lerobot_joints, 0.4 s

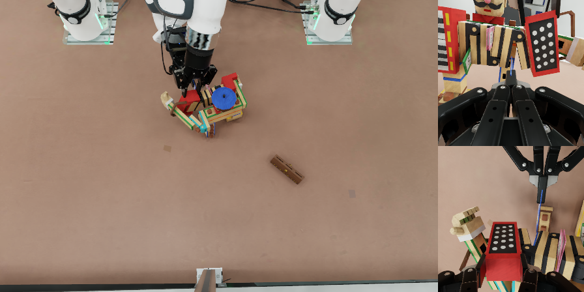R joints 73 17 -18 -108 -25 124 -134, 427 -54 221, 36 -22 -91, -33 88 -34, 45. L joints -81 57 -3 -80 80 80 -148, 347 -54 145, 93 36 -3, 36 -92 14, 1. Camera 885 16 1050, -32 2 -95, 1 100 2
{"right_j1.pos": 72.5, "right_j2.pos": 17.2, "right_j3.pos": -17.6, "right_j4.pos": -107.6, "right_j5.pos": -25.5, "right_j6.pos": 124.1, "right_j7.pos": -133.5, "right_grip.pos": 51, "left_j1.pos": -80.9, "left_j2.pos": 57.4, "left_j3.pos": -2.9, "left_j4.pos": -80.2, "left_j5.pos": 79.5, "left_j6.pos": 79.8, "left_j7.pos": -147.8, "left_grip.pos": 2}

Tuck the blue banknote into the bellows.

{"right_j1.pos": 72.5, "right_j2.pos": 17.2, "right_j3.pos": -17.6, "right_j4.pos": -107.6, "right_j5.pos": -25.5, "right_j6.pos": 124.1, "right_j7.pos": -133.5, "right_grip.pos": 4, "left_j1.pos": -81.1, "left_j2.pos": 58.0, "left_j3.pos": -2.6, "left_j4.pos": -79.3, "left_j5.pos": 79.7, "left_j6.pos": 79.2, "left_j7.pos": -147.7, "left_grip.pos": 0}
